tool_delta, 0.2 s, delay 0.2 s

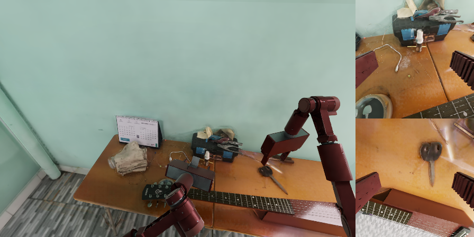R 425 619 462, 0 100 1, 96 0 27, 92. L 81 609 425, 30 61 74, 93 0 -38, 92. Base. Camera 781, 0 64 77, 100 0 0

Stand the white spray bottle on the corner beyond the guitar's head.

R500500500 L500500500 B516499503
